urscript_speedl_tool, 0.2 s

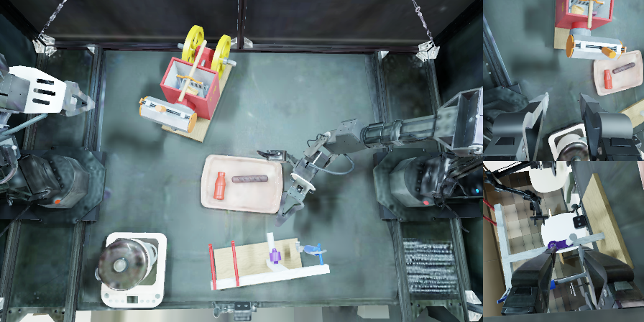R 117 724 22, -58 22 -79, 21 97 11, 32. L -269 514 220, 29 95 12, 93 -25 -26, 33. Camera 850, 4 97 22, 100 -4 0

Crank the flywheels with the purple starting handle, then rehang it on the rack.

speedl(in_tool([-0.023, 0.008, 0.013, 0.11, 0.02, 0.16]), a=5) # right
rq_move(126) # right
speedl(in_tool([0.000, 0.000, 0.000, 0.00, 0.00, 0.00]), a=5) # left
rq_move(116) # left
